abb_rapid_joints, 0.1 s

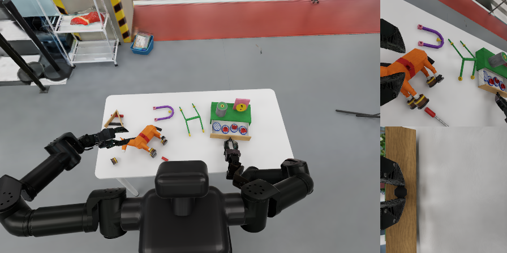R joints -53 -61 113 -106 105 33 56, 461 -283 39, 86 -10 -50, 11 99 0, 20. L joints -35 99 -52 -121 38 1 -30, 423 294 230, 45 -57 -69, -89 -26 -37, 33. Camera -96 -15 1280, 47 -2 -88, -3 -100 0
T_ROB_R: MoveAbsJ [-52.9,-60.8,113.3,-106.4,104.5,33.3,55.9], vmax, fine, tool0;
T_ROB_R: g_MoveTo 20.0;
T_ROB_L: MoveAbsJ [-34.6,99.2,-52.3,-120.6,38.4,1.3,-29.8], vmax, fine, tool0;
T_ROB_L: g_MoveTo 33.4;

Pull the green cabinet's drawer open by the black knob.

T_ROB_R: MoveAbsJ [-52.4,-61.3,113.7,-107.5,105.5,33.8,56.8], vmax, fine, tool0;
T_ROB_R: g_MoveTo 0.0;
T_ROB_L: g_MoveTo 33.9;
